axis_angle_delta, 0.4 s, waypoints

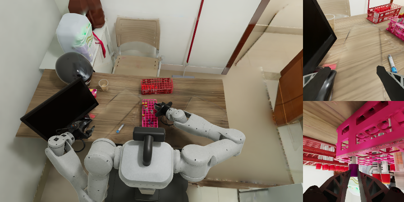R 454 -21 95, 62 60 -51, -71 70 -4, 14. L 254 400 147, 75 -32 -58, -38 -92 0, 82. Camera -170 -21 1263, 49 2 -87, 7 -100 1

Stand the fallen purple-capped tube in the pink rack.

right position: -0.1 0.0 -1.0; rotation: 0.18 0.95 0.27 0.3; gripper: 0.0
